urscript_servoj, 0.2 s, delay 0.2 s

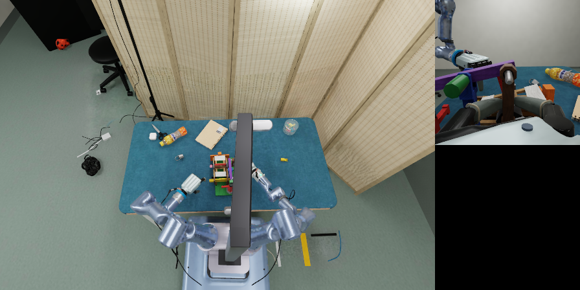R joints 17 -116 58 -71 35 -18 262, 435 -41 145, -4 100 -1, 100 4 -2, 13, tips -6 78 131, -4 116 138, -12 86 85, -30 86 81, -49 91 78. L joints -37 -94 20 -72 88 88 12, 320 156 63, 18 -45 -87, 74 -52 42, 63, tips -8 54 136, -7 136 144, 5 86 85, 23 87 81, 41 93 78. Camera -154 43 1403, 49 1 -87, -1 -100 -1
servoj([0.2943, -2.0218, 1.0114, -1.2368, 0.6041, -0.3194, 4.5661]) # right
rq_move(222) # right
set_thumb([-0.006, 0.078, 0.131]) # right
set_index([-0.004, 0.116, 0.138]) # right
set_middle([-0.012, 0.086, 0.085]) # right
set_ring([-0.030, 0.086, 0.081]) # right
set_little([-0.049, 0.091, 0.078]) # right
servoj([-0.6388, -1.6374, 0.3472, -1.2613, 1.5305, 1.5304, 0.2050]) # left
rq_move(94) # left
set_thumb([-0.008, 0.054, 0.136]) # left
set_index([-0.007, 0.136, 0.144]) # left
set_middle([0.005, 0.086, 0.085]) # left
set_ring([0.023, 0.087, 0.081]) # left
set_little([0.041, 0.093, 0.078]) # left

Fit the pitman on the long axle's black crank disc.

servoj([0.2926, -2.0324, 1.0165, -1.2429, 0.6039, -0.3091, 4.5564]) # right
rq_move(255) # right
servoj([-0.6388, -1.6371, 0.3475, -1.2613, 1.5296, 1.5313, 0.2050]) # left
rq_move(76) # left
